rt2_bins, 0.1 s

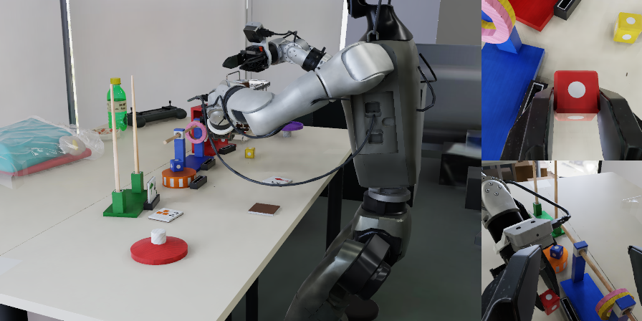R 356 -136 236, 38 92 -15, 93 -38 3, 53. L 352 -50 76, 27 -75 -60, -94 -33 -1, 24. Camera -159 1178 400, 34 -90 -27, -93 -35 0

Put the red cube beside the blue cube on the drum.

0 128 128 128 128 128 128 93 130 133 129 128 128 130 215
